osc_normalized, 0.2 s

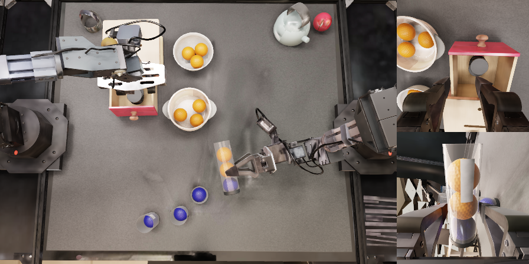R -100 -71 93, -24 97 -10, 17 -6 -98, 41. L 98 149 138, 10 -5 -99, -4 100 -5, 36. Camera -155 9 943, 18 0 -98, 0 -100 0

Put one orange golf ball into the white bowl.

[0.000, 0.000, 0.000, 0.000, 0.000, 0.000, 1.00, -0.056, -0.168, -0.015, -0.068, 0.068, 0.030, -0.13]
